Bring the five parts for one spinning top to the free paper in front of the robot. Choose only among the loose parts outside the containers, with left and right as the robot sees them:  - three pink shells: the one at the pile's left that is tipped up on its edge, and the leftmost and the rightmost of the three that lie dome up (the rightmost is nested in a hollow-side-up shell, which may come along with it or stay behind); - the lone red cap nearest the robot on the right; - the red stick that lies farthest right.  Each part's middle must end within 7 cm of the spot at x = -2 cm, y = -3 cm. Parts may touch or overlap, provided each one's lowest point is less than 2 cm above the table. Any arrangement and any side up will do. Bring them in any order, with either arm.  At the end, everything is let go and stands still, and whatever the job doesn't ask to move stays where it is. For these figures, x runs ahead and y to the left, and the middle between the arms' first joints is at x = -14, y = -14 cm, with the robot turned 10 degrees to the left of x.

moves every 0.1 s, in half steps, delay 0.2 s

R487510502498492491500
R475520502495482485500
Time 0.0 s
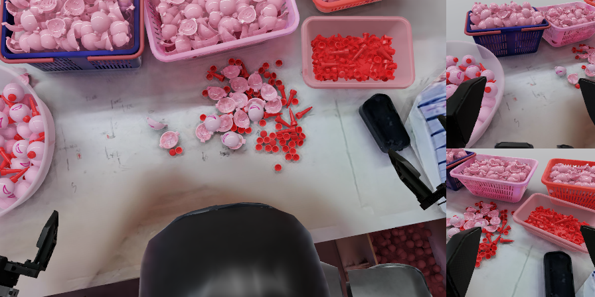C581 R570635276448528581585504553082e570636202 L436637253523528593597498477082e460646192

R453538503487464469500
R435552502484452456500
R425562500481446450488
R423566498481444450488e549466533
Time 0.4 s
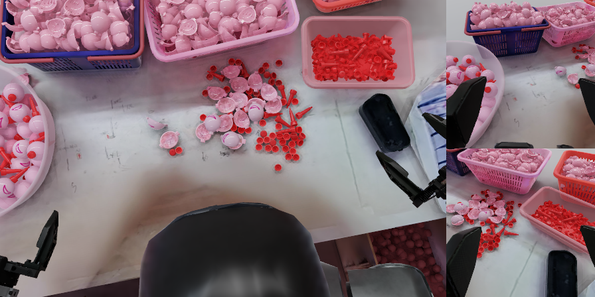C581 R563640277441541569574495567082e574634205 L436637253523528593597498477082e460646192

R425566496481444450477e554462549
R428566495480444452483
R434564494482450456477
R441564491484452456485
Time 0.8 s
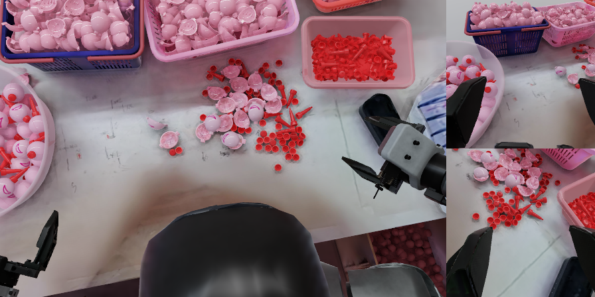C581 R550651277438567541544485589055e582628213 L436637253523528593597498477082e460646192

R450562487483458460481
R458558484485462463488
R465554481484468467488
R469552482485470469493
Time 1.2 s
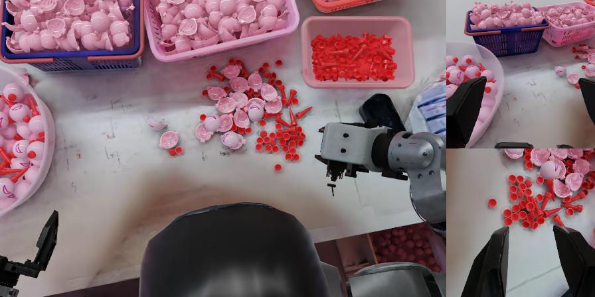C581 R540660276448583519513486598030e586624229 L436637253523528593597498477082e460646192

R473552479485470469500
R480552478485470469500
R488548477487474469500
R491544480491478474500
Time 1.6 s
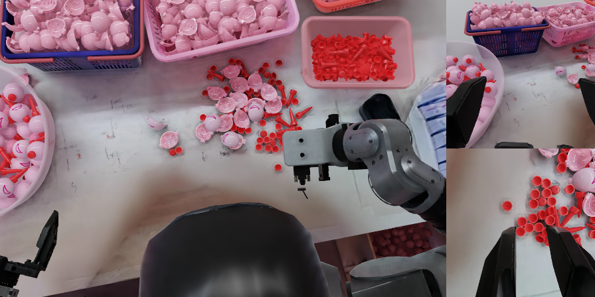C581 R533668274461592504491492599024e584623242 L436637253523528593597498477082e460646192

R497532485494484479500
R500524490495488485500
R500512498498494491500
R502504502
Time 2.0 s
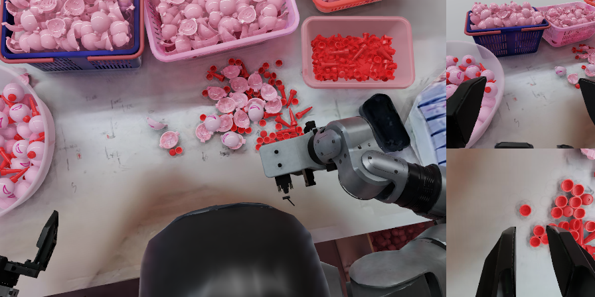C581 R531674270473596494479500598024e580624249 L436637253523528593597498477082e460646192

R501498508
R498496510
R498496510
R500496510
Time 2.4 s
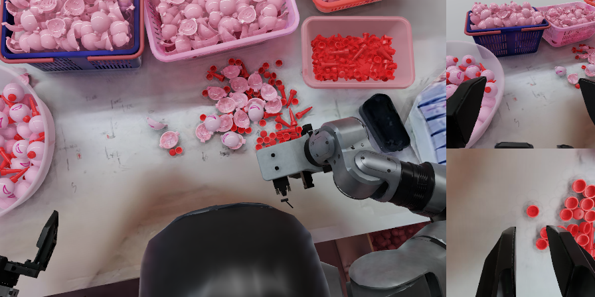C581 R532675269474596492478502598024e579625250 L436637253523528593597498477082e460646192

R500494510
R500494510
R500494510
R500494510
R500494510
R500494510
R498496510
R499496508
R499498504
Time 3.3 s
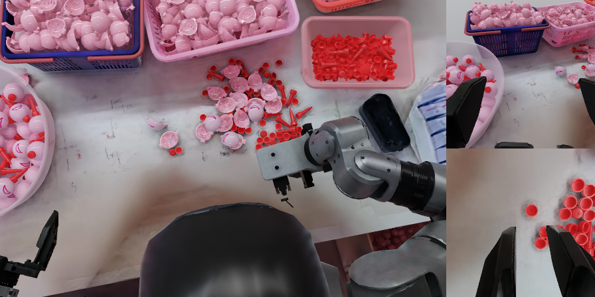C581 R532675270474596493478501598024e579625250 L436637253523528593597498477082e460646192

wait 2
R494512501
R490524500
R488538498
R491544496
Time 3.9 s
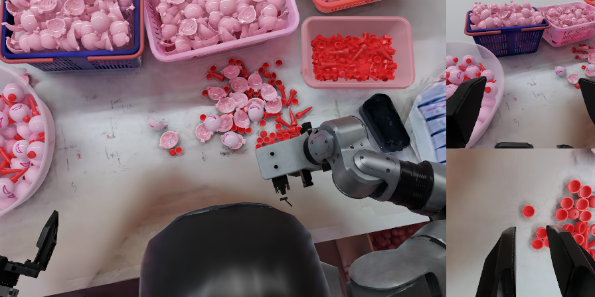C581 R531676270474596494478501598024e579626250 L436637253523528593597498477082e460646192

R493540495
R495532495
R498518498
R499512496
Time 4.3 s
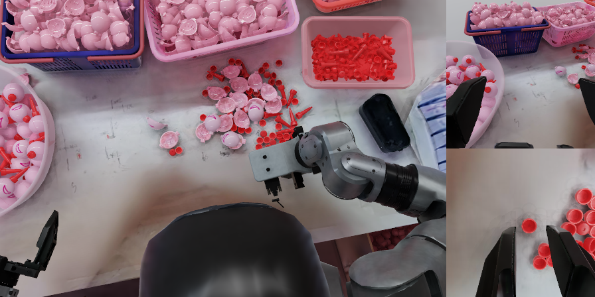C581 R529682270474596494478500598024e577629250 L436637253523528593597498477082e460646192

R501504496500498498484
R501502496500498498484
R501500496500500500492
R498498498
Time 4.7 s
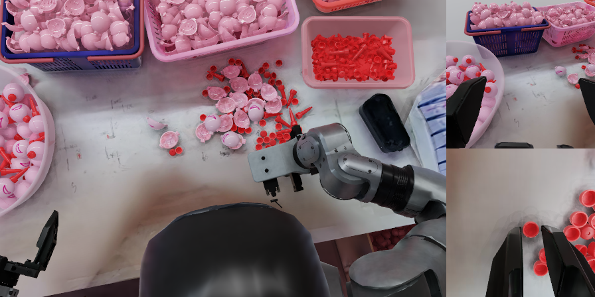C581 R529683270475597494478500598011e576629249 L436637253523528593597498477082e460646192

R498484498
R498472498
R496462497500498500504
R496462497
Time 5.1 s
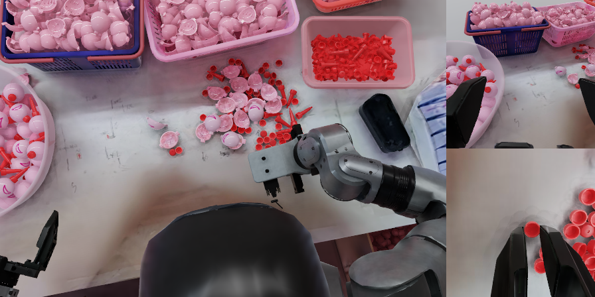C581 R529681270475597495478500598011e577628250 L436637253523528593597498477082e460646192

R496476497
R499488496
R498498498
R498498498
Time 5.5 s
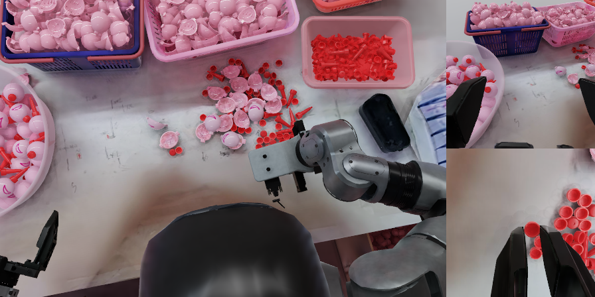C581 R529676270475597495478499598011e577627251 L436637253523528593597498477082e460646192

hold
hold
hold
hold
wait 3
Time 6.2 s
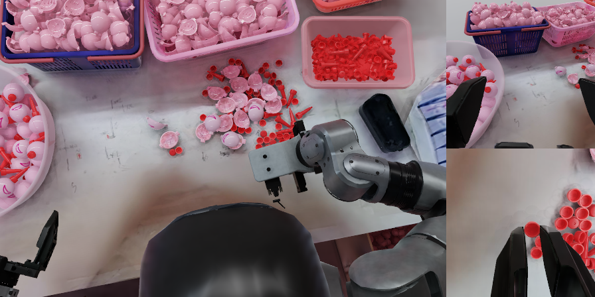C581 R529676270475597495478500598011e577627252 L436637253523528593597498477082e460646192

R478492488500488500500
R460484476500478500500
R422482449498456500500
R399486431498442498500
R387502416499432496500
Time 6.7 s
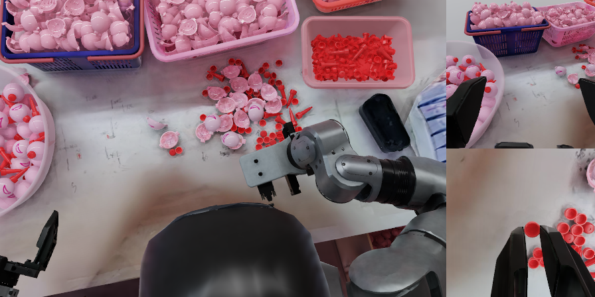C581 R521673267475596492466499594011e570627257 L436637253523528593597498477082e460646192

R394520415499432492500
R417540434499444492500e389506526
R435548454501454494500e415502511
R467554470499472494500
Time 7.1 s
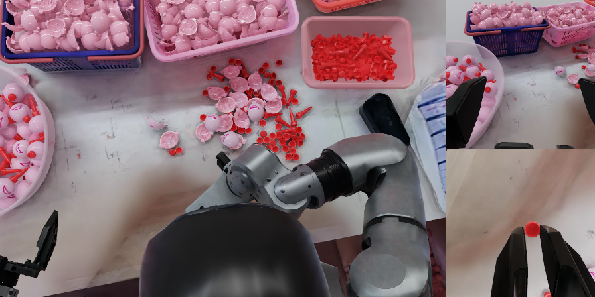C581 R499673253479596482429498571011e552630265 L436637253523528593597498477082e460646192

R477548482499482496500
R491536494501494496500
R495526495
R498516498500498500507
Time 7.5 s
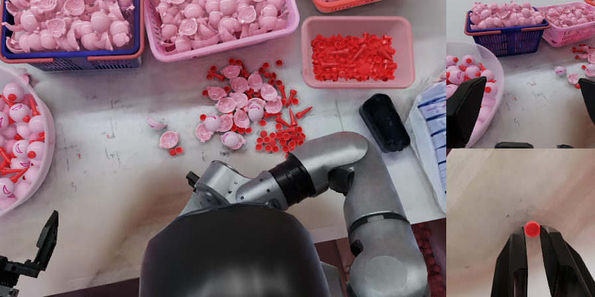C581 R494681249485597479421500561011e543631266 L436637253523528593597498477082e460646192

R498510498
R498504498500498500514
R500502498500500500511
R500502498500500500506
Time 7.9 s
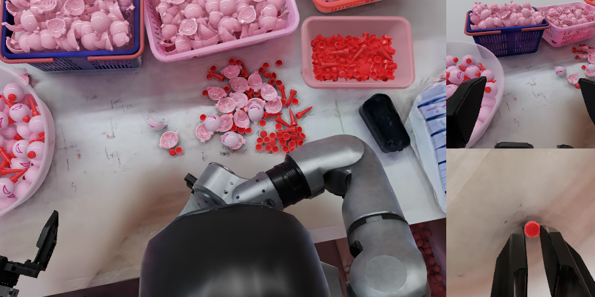C581 R494683249485597479420500561016e543631265 L436637253523528593597498477082e460646192

hold
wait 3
R507484505
R512466514
R537446541502506500500
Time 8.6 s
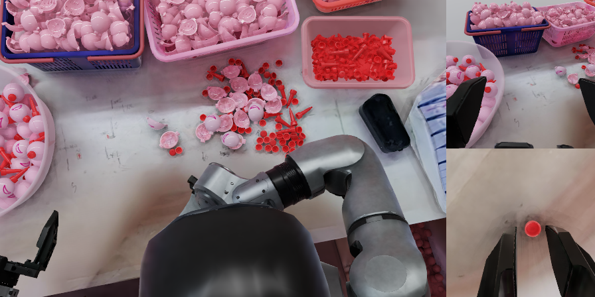C581 R494683249485597479421500561022e545630266 L436637253523528593597498477082e460646192

R561440564502514498500
R582450582503518496500
R581458582502514500500
R583474589502516500500
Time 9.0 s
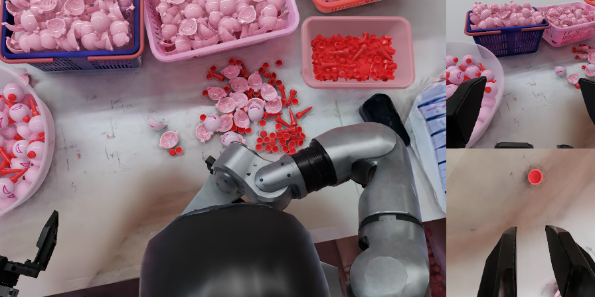C581 R506674260486598483426501567022e555624267 L436637253523528593597498477082e460646192

R583482589502516500500e577446480
R583492592504516501500e561452479
R588498596504518499500
R586504597504518501500
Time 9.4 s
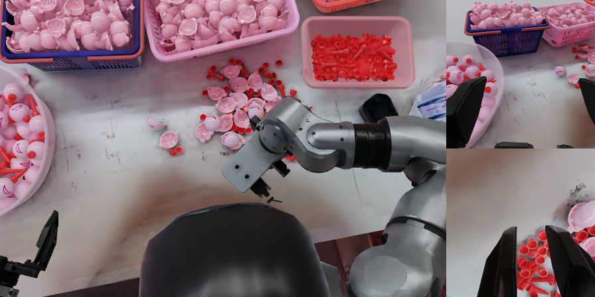C581 R523672275487598486434502575022e569616265 L436637253523528593597498477082e460646192

R588506597504520499500
R573508580504516501500
R559508566504514501500
R540504546504510501500
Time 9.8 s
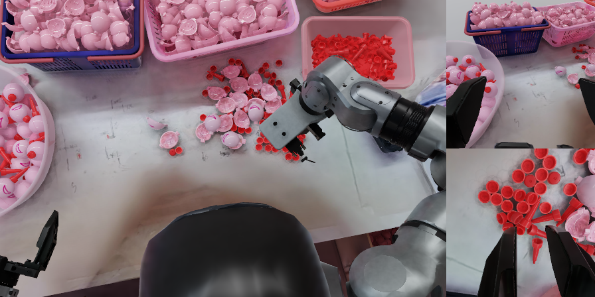C581 R537674290488599488441502581022e574612263 L436637253523528593597498477082e460646192

R528502534504508501500
R514498521504506501500
R507496516
R504494511
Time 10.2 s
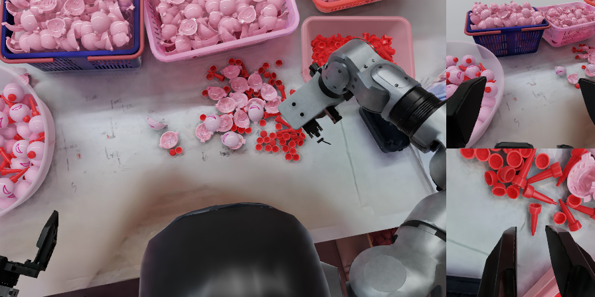C581 R543675295487599489444502583022e573613263 L436637253523528593597498477082e460646192

R502494511
R502494509
R502494509
R502494511
R504494511
R504494511
R502494509
R502494509
R502494509
R504494511
R504506513
R504518513
R502532509
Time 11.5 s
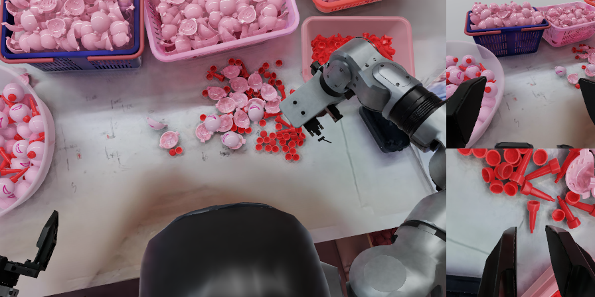C581 R543675296487599490445501584022e573613263 L436637253523528593597498477082e460646192

R503540505
R502534502
R502524502
R506512503
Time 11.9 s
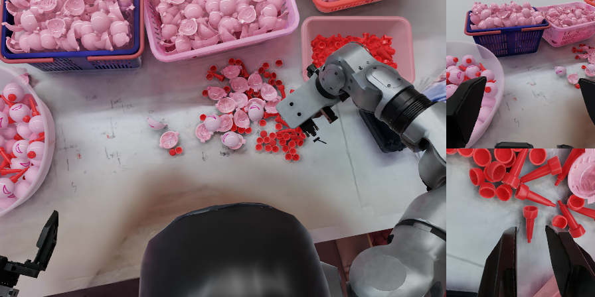C581 R542682296486599490445500584022e571616264 L436637253523528593597498477082e460646192

R504506503
R503502505500500498483
R504500503500500498483
R504496503500500500493
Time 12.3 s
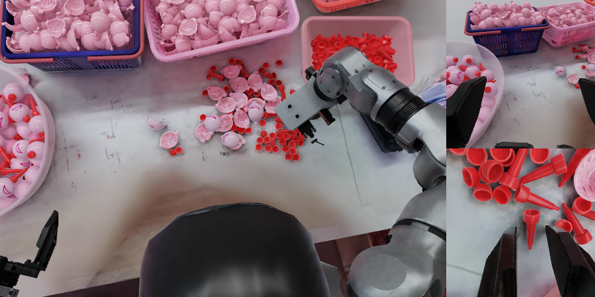C581 R542683296487599491445500584013e571617264 L436637253523528593597498477082e460646192

R503494505
R503482505
R503468505
R501458504502502500506
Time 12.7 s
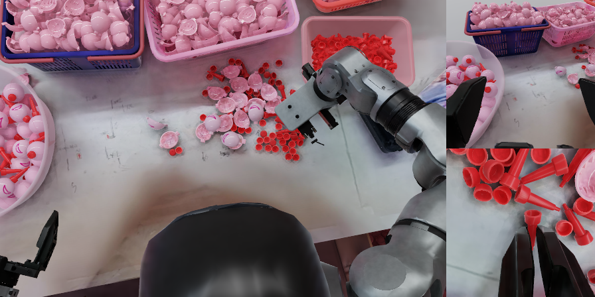C581 R542683296487599490445501583005e571616264 L436637253523528593597498477082e460646192

R495456505
R495470505
R495482505
R497492506
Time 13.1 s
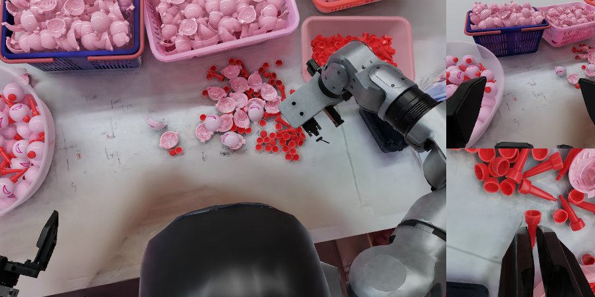C581 R543677296487599491445501584005e572614263 L436637253523528593597498477082e460646192

R499492506
R499492506
R499492506
R499492506
R501494506
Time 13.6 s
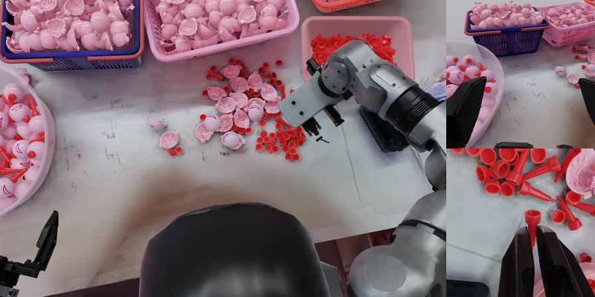C581 R543677296487599491445501584005e573614263 L436637253523528593597498477082e460646192

R501494506
R499494506
R499494506
R499496506
R499496504
R499496504
R499496504
R499496504
R499496504
R499496504
R499498504
hold
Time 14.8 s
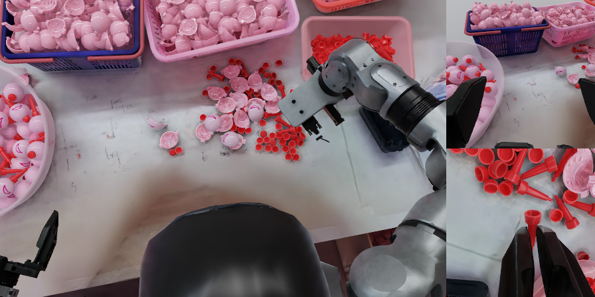C581 R542676296487599491445500584005e573614263 L436637253523528593597498477082e460646192

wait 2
R488496490498498500500
R475492479
R444484451498492502500
R419482430500488502500
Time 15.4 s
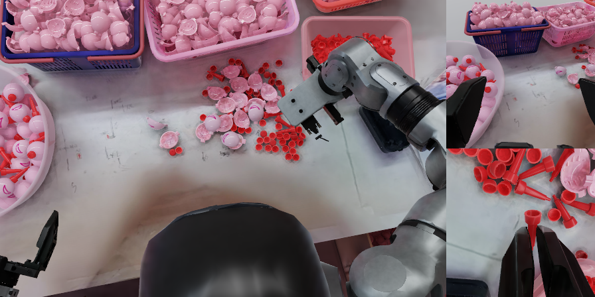C581 R541676296487599491445501584005e572613264 L436637253523528593597498477082e460646192

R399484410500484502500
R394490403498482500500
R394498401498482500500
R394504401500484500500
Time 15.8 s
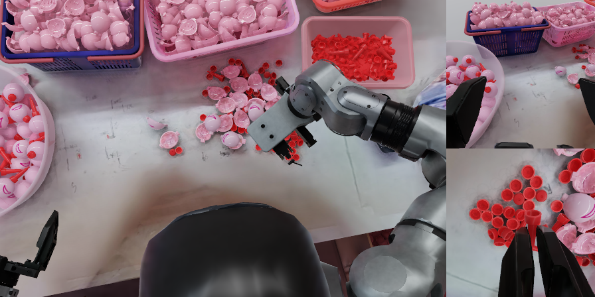C581 R524672282485598488438500579004e568615265 L436637253523528593597498477082e460646192

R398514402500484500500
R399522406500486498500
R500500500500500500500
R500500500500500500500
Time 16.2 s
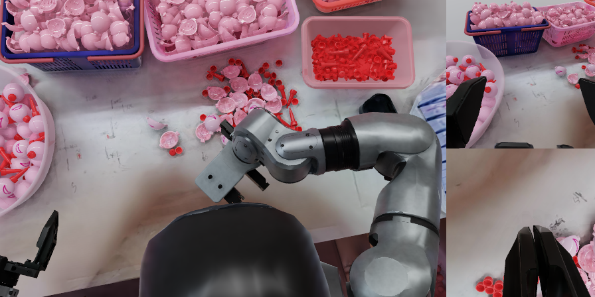C581 R503674264485598484429501571002e557621269 L436637253523528593597498477082e460646192

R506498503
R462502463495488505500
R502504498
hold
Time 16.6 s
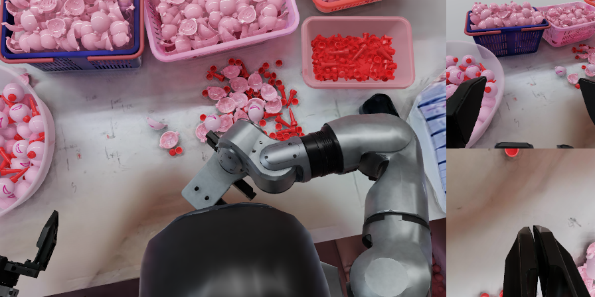C581 R503673264485598484430501571002e553622270 L436637253523528593597498477082e460646192

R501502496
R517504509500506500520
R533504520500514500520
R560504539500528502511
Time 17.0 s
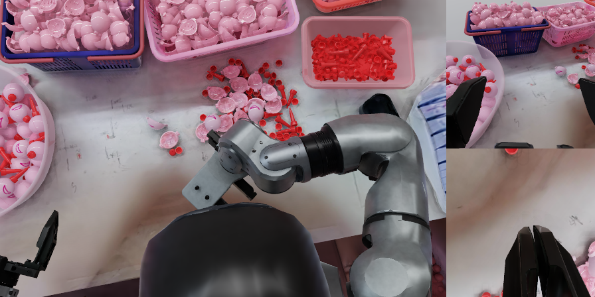C581 R504673265485598484431501572010e555622269 L436637253523528593597498477082e460646192

R574504550499536504500
R565502544501530504500
R541500532501520506500
R516500515501510504500
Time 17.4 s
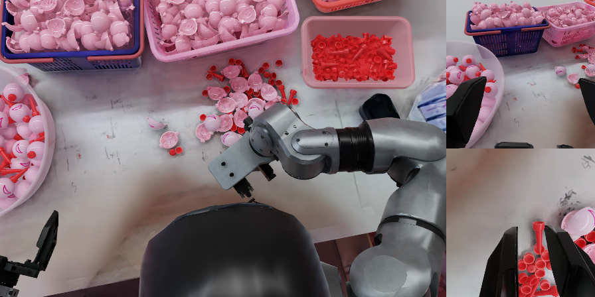C581 R517675273483598488447502585021e564621266 L436637253523528593597498477082e460646192

R505502505
hold
R498502498
R499502496
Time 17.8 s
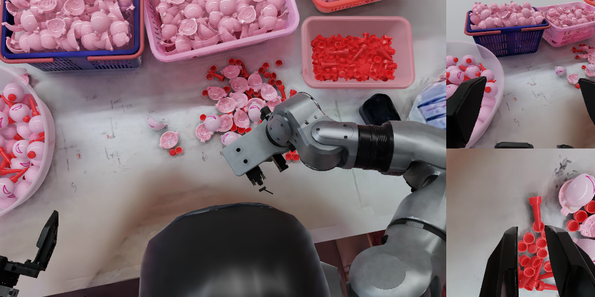C581 R519674276481598489451500587021e568620264 L436637253523528593597498477082e460646192

R499502496
R499502496
R499502496
R499502496
R499502496
R499502496
R498502498
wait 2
R495506503500494502500
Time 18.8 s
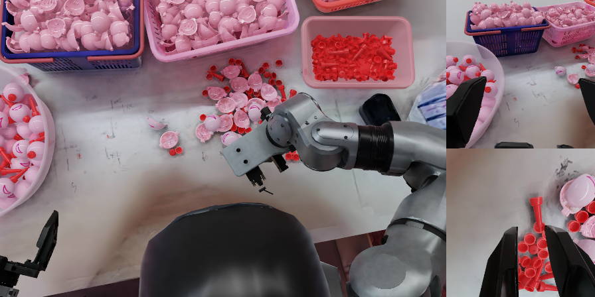C581 R519674275481597489451500587021e568620264 L436637253523528593597498477082e460646192

R492512509500488500500
R492520511500482500500
R492526509500478498500
R493532505500478498500
R496536501500480498500
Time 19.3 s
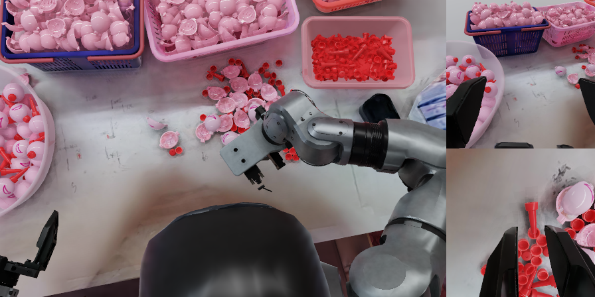C581 R517677276481597486444500583021e567621265 L436637253523528593597498477082e460646192

R498532500502486498500
R498528500502494498500
R500518500
R502510500
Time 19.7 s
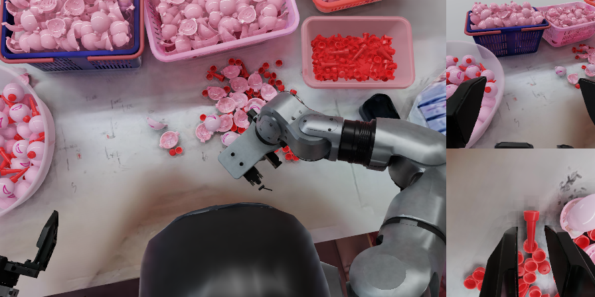C581 R516682276482597485436500577021e565623265 L436637253523528593597498477082e460646192

R504504501500498498485
R502502498500498500485
R504500499500498498493
R504500501
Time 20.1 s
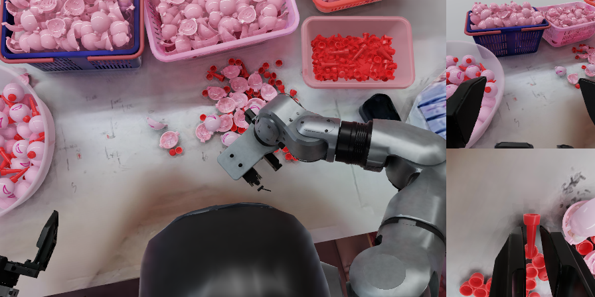C581 R516683276482597485436500577005e564623265 L436637253523528593597498477082e460646192

R502486500
R502472500
R500462500500500500506
R498460500
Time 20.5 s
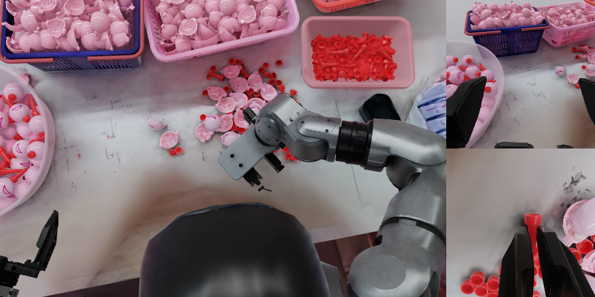C581 R517682276483598486436500577005e565622265 L436637253523528593597498477082e460646192

R498472500
R498486500
R500496500
hold
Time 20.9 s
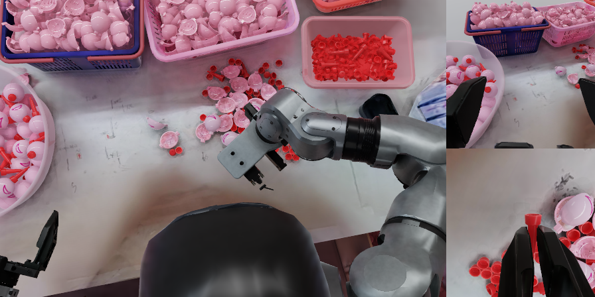C581 R516677276483597485436500577005e565620266 L436637253523528593597498477082e460646192

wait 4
R488490490
R476482477500496500500
R450480452500492500500
R431482430500488498500
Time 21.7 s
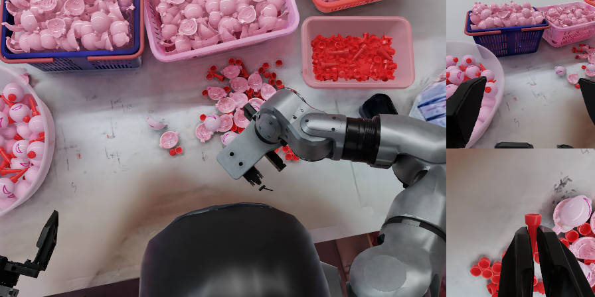C581 R514675275482597485436500576005e563621267 L436637253523528593597498477082e460646192

R421500418500488498500
R423516419503490496500
R442536439503492496500
R459544458505494497500
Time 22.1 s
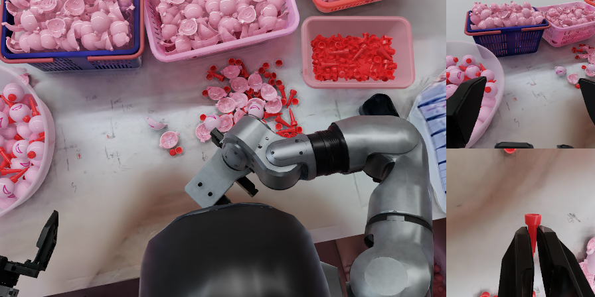C581 R500673261483597482429501570005e552624269 L436637253523528593597498477082e460646192

R481548482
R488546488
R498534498
R498524500
